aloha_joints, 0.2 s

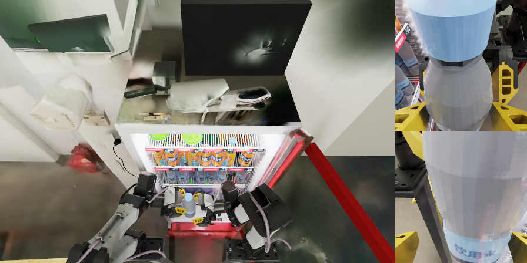R joints 26 95 7 51 -63 -33, 144 6 513, -6 96 -26, 100 6 -2, 78. L joints -14 58 22 -23 61 55, 155 44 576, 4 -91 -41, -100 -5 1, 50. Camera -99 -22 1448, 57 1 -82, 1 -100 -1
[-0.241, 1.014, 0.380, -0.394, 1.069, 0.959, 0.54, 0.449, 1.663, 0.128, 0.888, -1.099, -0.570, 0.83]

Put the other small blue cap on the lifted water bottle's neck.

[-0.241, 1.014, 0.379, -0.394, 1.069, 0.958, 0.12, 0.490, 1.679, 0.156, 0.961, -1.049, -0.507, 0.83]
